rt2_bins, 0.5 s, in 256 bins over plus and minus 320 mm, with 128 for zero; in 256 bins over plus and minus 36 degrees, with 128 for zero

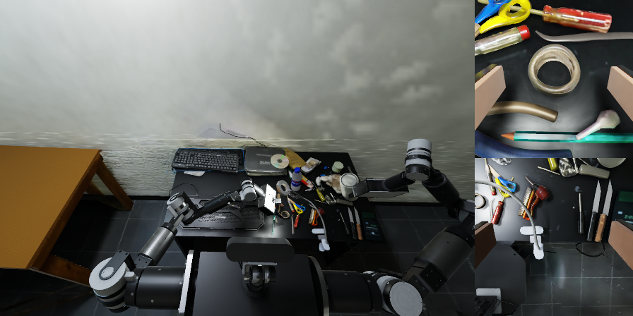R 338 -458 365, 30 0 -96, 1 -100 0, 74. L 416 -192 55, -15 -70 -70, -98 18 3, 65. Camera -112 61 1129, 64 0 -77, 2 -100 2

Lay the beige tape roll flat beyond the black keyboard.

0 128 128 128 128 128 128 0 127 120 116 128 128 128 27
